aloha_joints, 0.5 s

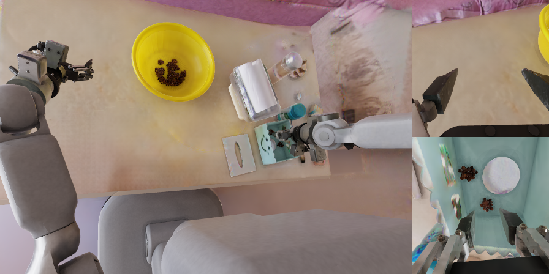R joints -139 -35 41 107 -65 3 -27, 315 -407 60, 21 -13 -97, -20 96 -17, 38. L joints 65 -78 -48 -93 11 28 43, 532 321 133, 77 -25 -59, -31 -95 1, 88. Camera 151 200 850, 17 -34 -92, -7 -94 33
[1.127, -1.367, -0.839, -1.618, 0.192, 0.487, 0.743, 1.00, -2.431, -0.612, 0.709, 1.866, -1.127, 0.055, -0.470, 0.43]

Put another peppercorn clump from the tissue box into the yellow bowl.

[1.127, -1.367, -0.839, -1.618, 0.192, 0.487, 0.743, 1.00, -2.538, -0.667, 0.762, 1.787, -1.109, 0.025, -0.454, 0.44]
